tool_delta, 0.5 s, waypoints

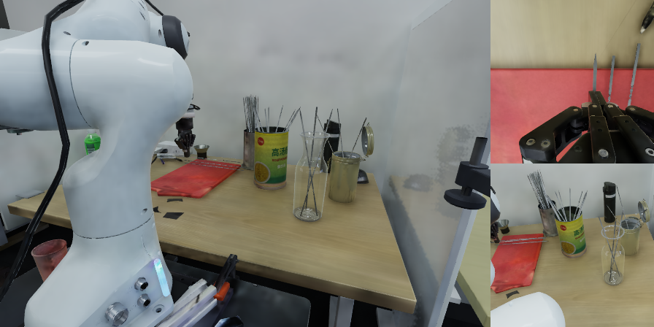R -265 316 1112, 0 100 -1, 37 1 93, 3. Camera 386, 0 31 95, 100 0 0

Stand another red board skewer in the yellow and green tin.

R427493326472536534497
